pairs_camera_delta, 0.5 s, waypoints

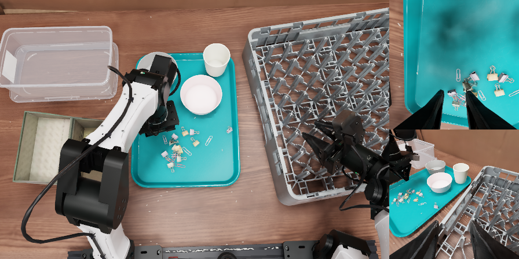R 266 3 733, -62 -52 59, 74 -64 21, 39. L -94 -1 873, 0 35 94, 96 -26 10, 28. Camera 906, -1 -30 -95

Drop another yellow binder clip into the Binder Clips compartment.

R: position x=+0 y=+0 z=+0 rotation rx=+0.0 ry=+0.0 rz=-0.1 grip=+1 | L: position x=+56 y=-12 z=+23 rotation rx=+1.7 ry=-2.6 rz=-9.5 grip=-1
